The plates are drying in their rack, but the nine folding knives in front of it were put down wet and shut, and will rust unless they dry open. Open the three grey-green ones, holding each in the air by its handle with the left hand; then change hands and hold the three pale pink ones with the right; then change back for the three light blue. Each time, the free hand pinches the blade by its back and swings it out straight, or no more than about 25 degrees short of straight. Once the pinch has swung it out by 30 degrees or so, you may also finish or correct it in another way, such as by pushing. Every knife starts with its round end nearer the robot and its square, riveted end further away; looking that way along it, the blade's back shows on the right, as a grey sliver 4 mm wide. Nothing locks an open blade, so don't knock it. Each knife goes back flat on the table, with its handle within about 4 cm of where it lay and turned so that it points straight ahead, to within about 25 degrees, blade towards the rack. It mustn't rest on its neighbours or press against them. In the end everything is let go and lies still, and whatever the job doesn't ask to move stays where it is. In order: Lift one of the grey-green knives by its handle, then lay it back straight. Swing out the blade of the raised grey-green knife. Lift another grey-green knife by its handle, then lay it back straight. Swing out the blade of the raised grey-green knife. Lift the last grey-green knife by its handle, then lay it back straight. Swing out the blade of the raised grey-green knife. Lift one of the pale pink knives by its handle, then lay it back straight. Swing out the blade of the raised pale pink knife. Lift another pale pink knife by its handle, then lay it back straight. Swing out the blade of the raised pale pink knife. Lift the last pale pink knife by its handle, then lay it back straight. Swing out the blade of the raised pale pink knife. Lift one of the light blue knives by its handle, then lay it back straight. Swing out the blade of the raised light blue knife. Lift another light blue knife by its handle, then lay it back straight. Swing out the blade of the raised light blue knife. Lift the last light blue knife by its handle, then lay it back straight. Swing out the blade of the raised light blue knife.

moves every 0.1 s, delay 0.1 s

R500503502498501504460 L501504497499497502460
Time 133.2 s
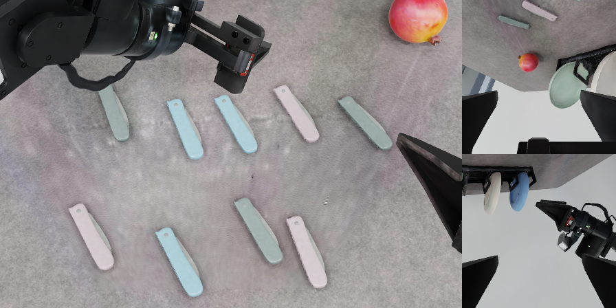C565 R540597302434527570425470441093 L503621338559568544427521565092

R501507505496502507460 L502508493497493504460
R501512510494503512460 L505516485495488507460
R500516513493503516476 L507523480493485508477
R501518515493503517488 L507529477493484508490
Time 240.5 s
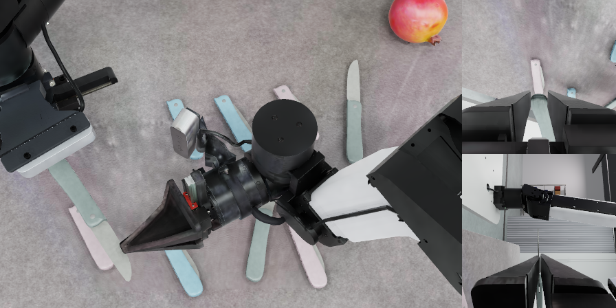C565 R476647290412502452498400500001 L457648315508599485590499543018

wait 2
R500500500500501500525
R500500500500501500525
R499499501501501501516
R499497503502501502500 L498501500
R499496503503501503500
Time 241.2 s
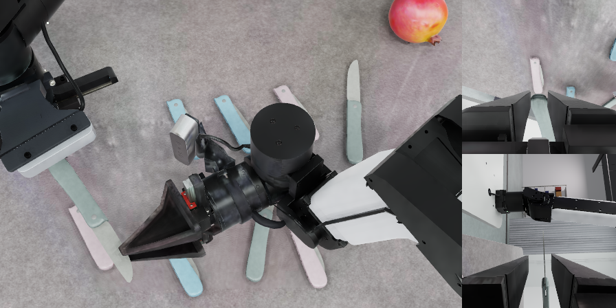C565 R476648289413502451496400504024 L457647314509598484590499543018

R499496503503501503500
R499496504503501503500
R504496506503501503500
R509495509504502503500
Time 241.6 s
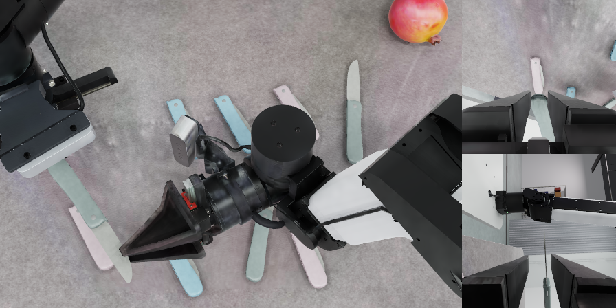C565 R477648289413502451496400505024 L457648314509598484590499544018

R510494510504503503500
R508493508504504502500
R512491510509505496500 L500500502501496501490
R517490513514506489500 L501501503500491501490
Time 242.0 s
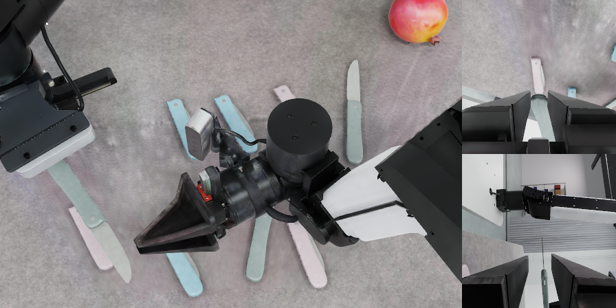C565 R481647291412503453495400504024 L457648314508598484590500544018

R523495515516507484500 L503502505500484500490
R528502514516506482500 L504503507500480500490
R531504513517505482500 L506506509500477499490
R532501513518505482500 L507507510500477499490
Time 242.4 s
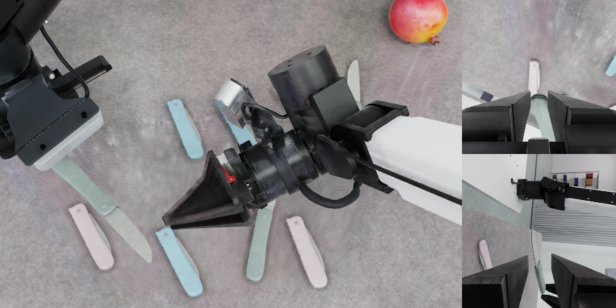C565 R489644296412527462475404490024 L457648316509599486580501561018

R532501513518506482500 L507508510500477499490
R532501514518506483500 L506508510500476498490
R532503515517506483500 L506509510500476498490
R532503515517506482500 L507509510500476498490
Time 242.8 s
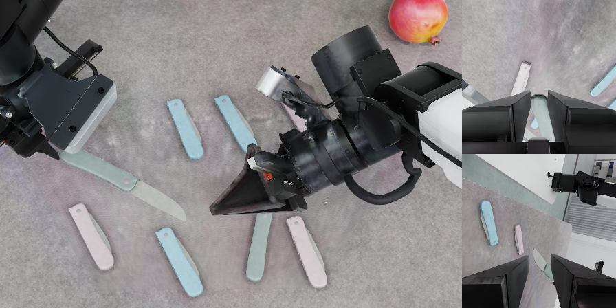C565 R501645299419552475453415477024 L458651319513599490559501581018

R532503515517506482500 L507509509500477498490
R532504515517505482500 L507509509500477498490
R533505515517506482500 L507510510500476498490
R533505514517506482500 L507510510500476498490
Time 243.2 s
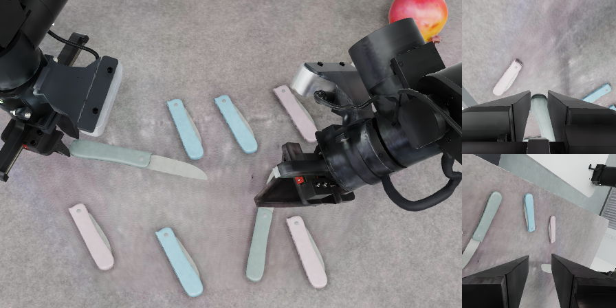C565 R513647303432572490433433468024 L459655322515599494533501594018

R534506513517506482500 L507509510500476498490
R534508513517506482500 L507509510500477498490
R534508513516506482500 L507510509501477498490
R534507514516506482500 L506510509501477498490
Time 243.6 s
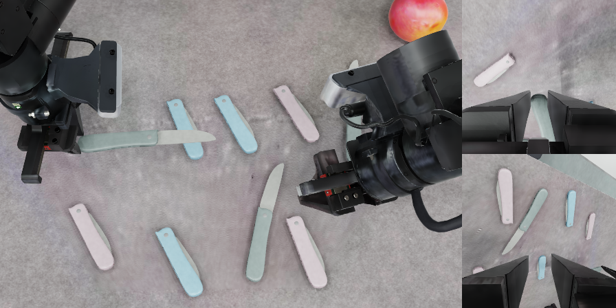C565 R525650305450586508418455464024 L460659324516599497505502600018

R531506514517506483500 L506509510501476499490
R527505514517506483500 L506509511501476499490
R522502513516506484500 L506510511501477499490
R518500512515506485500 L505510511501477499490
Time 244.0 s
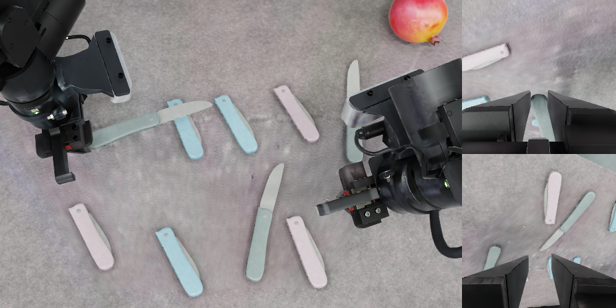C565 R536655307471592525409481464024 L461662326516599502475502597018

R513498511513505489500 L505510510502477499490
R510497511511504492500 L506510510502477499490
R507495510508503495500 L506510511502477499490
R504494509507503497500 L505510511502476499490
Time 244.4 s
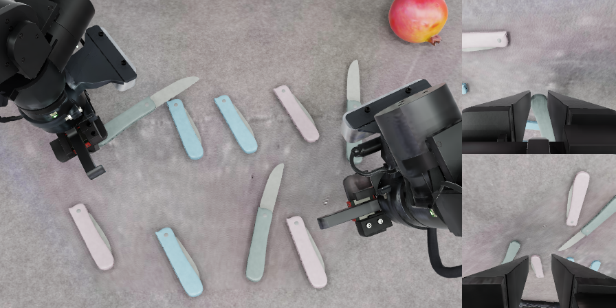C565 R540656308484592535406496466024 L462666328515599506449502586018

R502494508506502499500 L505510511502476499490
R502494508505501500500 L505510511502476499490
R501494508504501500500 L505510511502477499490
R500494508504501500500 L505510511502477499490
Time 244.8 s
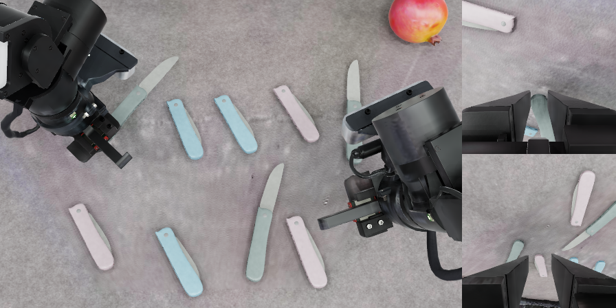C565 R541656308486592537406499467024 L463670330512599510426502568018

R500493508504501500500 L505509510502477499490
R500493508505501500500 L504508509502476499490
R500493508505501500500 L503506509503478499490
R501492508505501500500 L503505509503480499490
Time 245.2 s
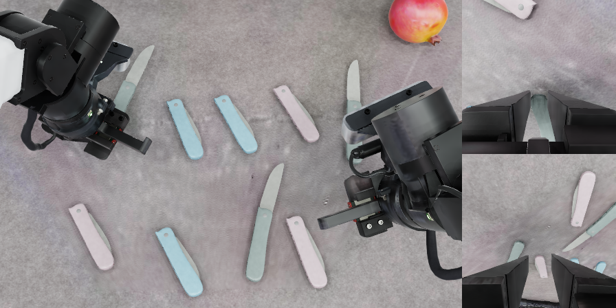C565 R541656308486592536406499467024 L464674332509599513410502544018

R501492508505501500500 L503503508503484499490
R500493508504501500500 L503503507502487500490
R501493507504501500500 L502504506502492500490
R500493507505501500500 L502505505502495500490
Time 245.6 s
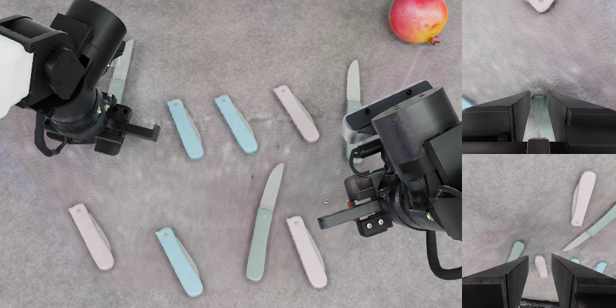C565 R541656308486592536405499467024 L464675333506599515404502527018

R500492507505500500500 L502506505503498500490
R501493508504501500500 L502508506503499500490
R501494508504501500500 L502505506
R501493507504501500500 L502504506
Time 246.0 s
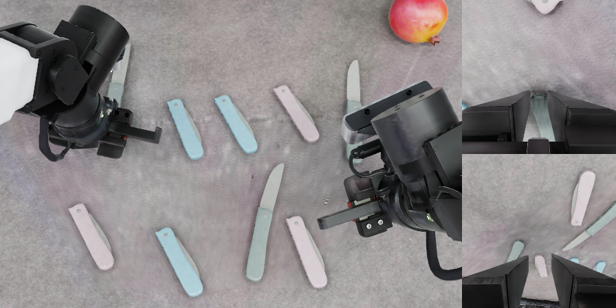C565 R541656308486592537405499467024 L464678333506599515403502524018

R500493508505500500500 L502504506
R500493507504500500500 L501504505
R500493508504500500500 L501503505
R501493507504501500500 L502501505
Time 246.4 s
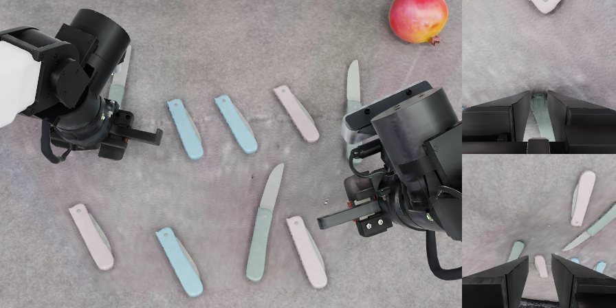C565 R541656308486592536405499467024 L464679333506599515403502524018

R501492507505501500500 L501501505
R500492507505501500500 L501501505
R500493508504500500500 L501501505
R501494508504501500500 L501501504
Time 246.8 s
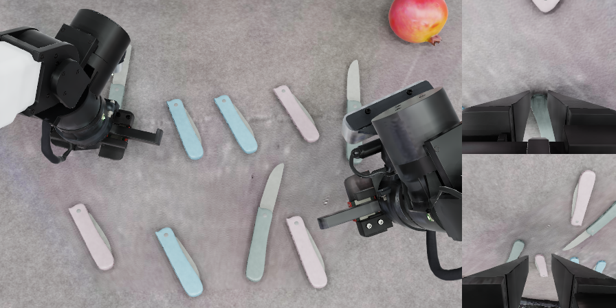C565 R541656308486592537405499467024 L464679333506599516403502524018

R501493507504501500500 L501501504
R500492508505501500500 L501500503
R500493507504500500500 L501500503
R501493508504500500500 L501500503
R500493507505500500500 L501500503
R500492507505501500500 L501500503
R500493508504501500500 L501500502
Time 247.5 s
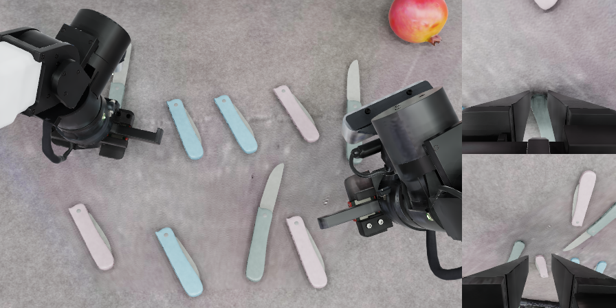C565 R541656308486592537405499467024 L464679334506598516403502524018

R501493508504501500500
R501493507504501500500
R501492507505501500500
R501492508505501500500
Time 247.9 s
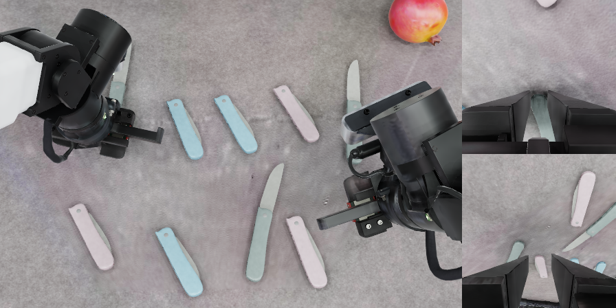C565 R541656308486592536406499467024 L464679334506598517403502524018

R501493508504501500500
R501493508504501500500
R500493508504500500500
R500493507505500500500
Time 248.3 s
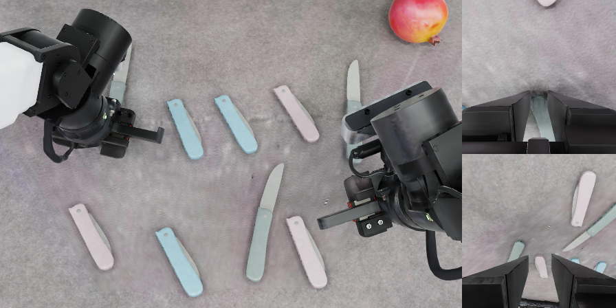C565 R541656308486592536405499467024 L464679334506598517403501524018

R500492507505501500500
R500492508504501500500
R501493508504501500500
R501493508504500500500
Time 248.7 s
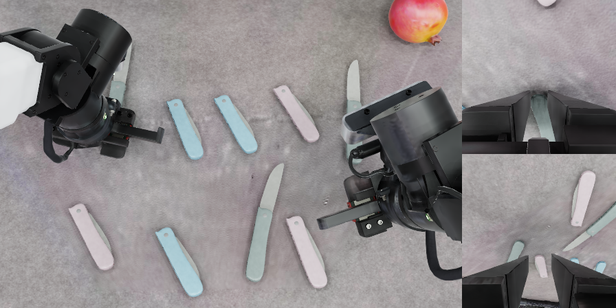C565 R541656308486592536406499467024 L464679334506598517403501524018

R501493507505500500500
R500493507505501500500
R500493507504501500500
R501493508504501500500
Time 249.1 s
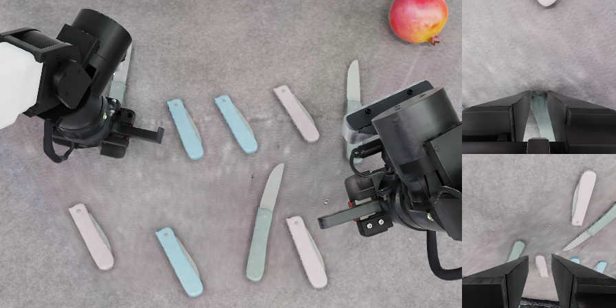C565 R541656308486592537405499467024 L464679334506598517403501524018

R500493508504500500500
R500493507504500500500
R500493507505501500500
R500492508505501501500
R501493508504501500500
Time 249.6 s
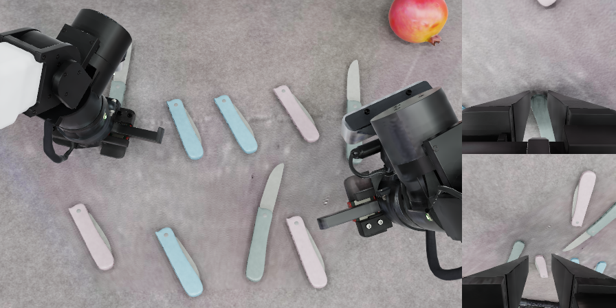C565 R541656308486592537405499467024 L464679334506598517403501524018

R500493507504500500500
R500493507504500500500
R500493507504500500500
R500493507504501500500
R498495514503501500510 L500500500500500500519
R495498521501501499510 L500500500500500500519
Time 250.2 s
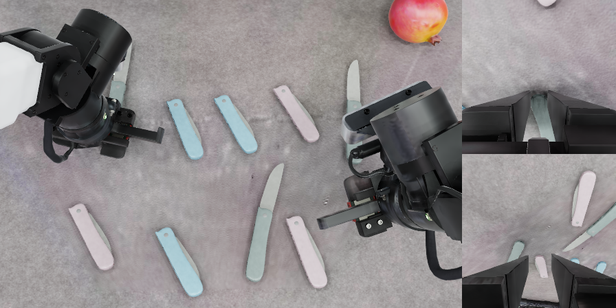C565 R541657308487592536405499468027 L464679334506598517403501524019

R491502532499501499505 L500495500500500500514
R488505538498501499500 L500491500
R488505536499501499500 L500489500
R488507535499501499500 L499491499502502501500
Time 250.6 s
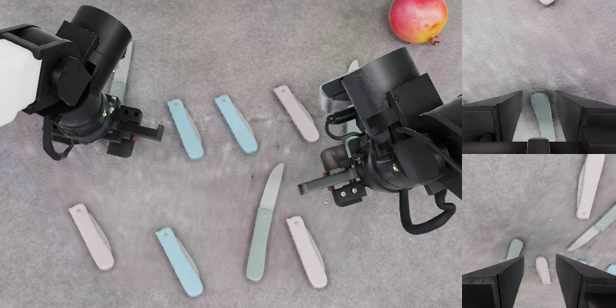C565 R538661317490595528405499469034 L465677334506598517403502524035

R488509537499501498500 L499494499504504503500
R489509535499501498500 L499495500505505503500
R491509531498501498500 L498492502510508505500
R492511529497501498500 L496489502514511507500
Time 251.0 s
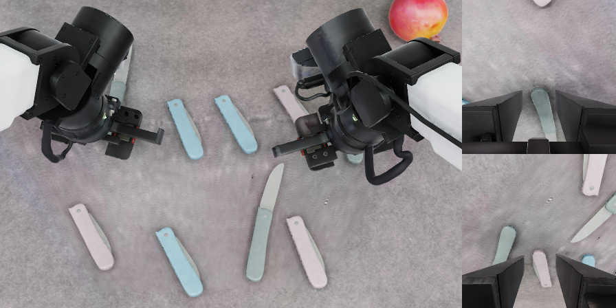C565 R533667328493597522404500470034 L464676334503597522404497528035

R495511522497501498500 L495486504517514508500
R497508516498501499500 L493485505517514508500
R499502511 L491484506517514508500
R500500509 L491484506517514508500
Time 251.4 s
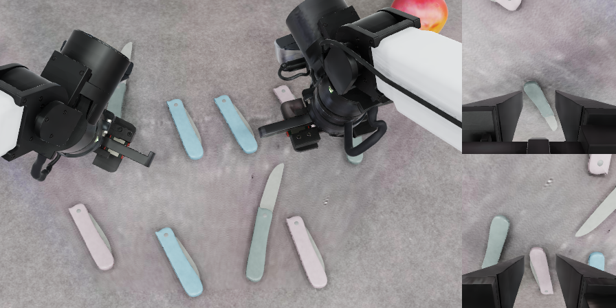C565 R531672333495599515404500471034 L462671334499592540411481541035

R501497508 L491484506517514508500
R501496508 L492485505517514509500
R500496508503500500500 L492484505518514509500
R500496508503500500500 L492484506518514508500
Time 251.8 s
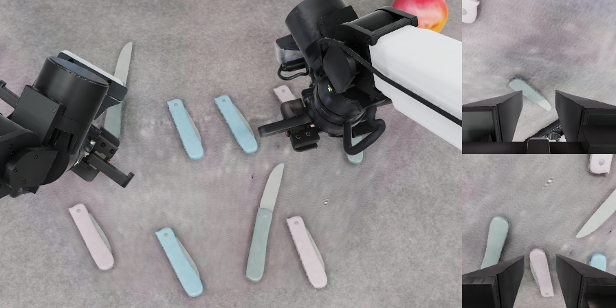C565 R531673333495599514404499472034 L457667334498581558422462550035

R500496508503500500500 L492483506518514508500
R501495507503500500500 L491483506518514508500
R501495507503500499500 L491483506518514508500
R501496506 L491482506518514508500
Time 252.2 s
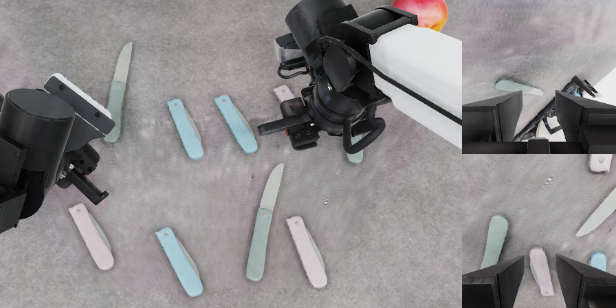C565 R531673334495599514404499472034 L453663334501567574437444553035

R500497506 L493482506518514508500
R500497505 L494482505518515508500
R501498504 L494482504518515507500
R501497504 L493481504518515507500
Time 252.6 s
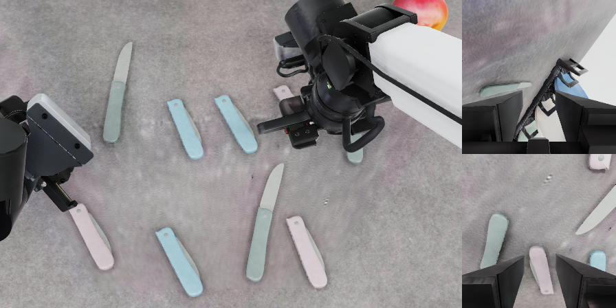C565 R531673334495599514404499472034 L449659335507552585452427549035

R501497504 L494481504518516508500
R501497504 L494481504519516508500
R501498504 L494481503519516508500
R501497504 L494480502519516508500
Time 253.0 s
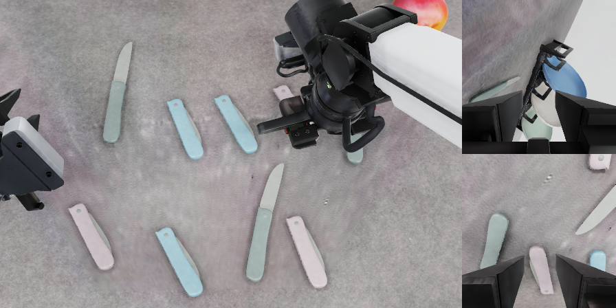C565 R531673334495599514404499472034 L444655336518535592468414540035

R501497504 L494480501519516508500
R501497504 L496482500517515508500
R501497504 L499486500513511506500
R501497504 L499488499513509506500
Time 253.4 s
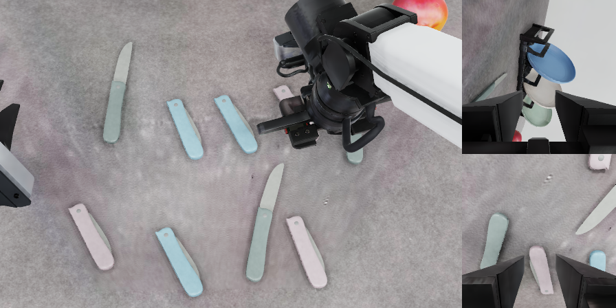C565 R531673334495599514404499472034 L441650336531520593483405526035

R501498504 L497490499514508507500
R500498504 L497489499514507507500
R500498503 L498488498515510507500
R500499502 L498489498515514507500
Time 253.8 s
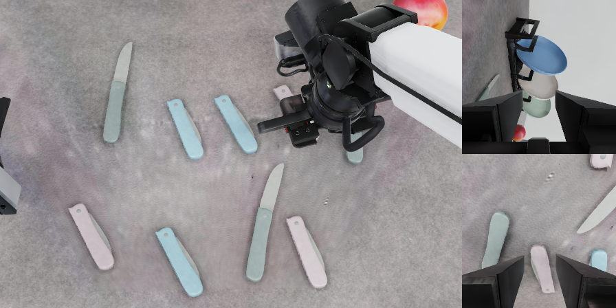C565 R531673334495599515404500472034 L439648337538509592493401513035

R500499502 L500490497511513505500
R500499502 L502492496506510502500
R500499502 L502496497502506501500
R500499502 L502499498500504500500
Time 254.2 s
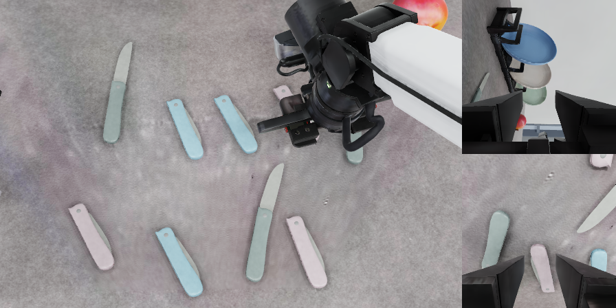C565 R531672334495599515404500472034 L438645337549501587499400502035

R500499502 L501500498
L501501498
L501501498
L501501498
